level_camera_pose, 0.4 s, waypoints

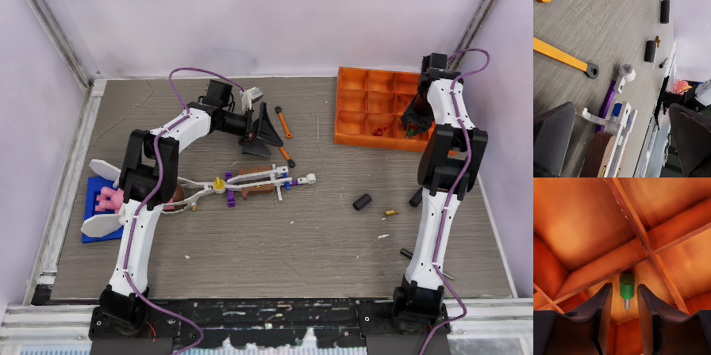R 404 935 687, 19 94 29, 79 3 -61, 25. L 1 893 601, 92 38 -4, 36 -90 -24, 89. Camera 962, -1 87 49, 100 2 0
R601734422519594529579503439025 L500723400592538496536410476089

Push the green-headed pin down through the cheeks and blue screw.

R601735421520594528579501439025
